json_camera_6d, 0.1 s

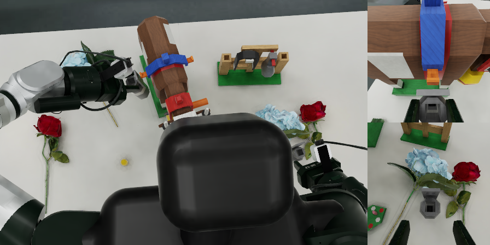R 351 112 1045, -21 -43 88, 95 -31 7, 56. L -145 -109 1005, 73 -12 67, 34 92 -21, 31. Camera 1192, 0 -22 -98
{"right": {"position": [0.351, 0.112, 1.045], "rotation": [-0.246, -0.848, -0.470, 0.947, -0.313, 0.069], "gripper": 0.056}, "left": {"position": [-0.145, -0.109, 1.005], "rotation": [0.589, -0.378, -0.714, 0.336, 0.918, -0.209], "gripper": 0.031}}

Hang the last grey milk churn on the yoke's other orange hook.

{"right": {"position": [0.351, 0.112, 1.045], "rotation": [-0.245, -0.847, -0.471, 0.948, -0.312, 0.069], "gripper": 0.057}, "left": {"position": [-0.142, -0.110, 1.006], "rotation": [0.592, -0.376, -0.713, 0.334, 0.920, -0.208], "gripper": 0.000}}
